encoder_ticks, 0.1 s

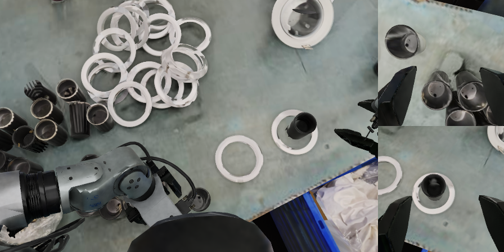R joints 10 -79 -29 -4 46 33 59, 256 -297 180, 54 44 -72, 62 -78 -1, 66. L joints -105 69 -100 -40 -25 14 -60, 140 64 124, -30 -22 -93, -54 84 -2, 64. Camera 115 16 738, 27 -3 -96, -10 -99 0
2157,1154,1720,2004,2573,2422,2714,66,856,2829,907,1598,1765,2202,1362,64

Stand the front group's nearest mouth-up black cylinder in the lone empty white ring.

2157,1154,1720,2004,2573,2422,2714,66,833,2782,969,1645,1672,2190,1358,65
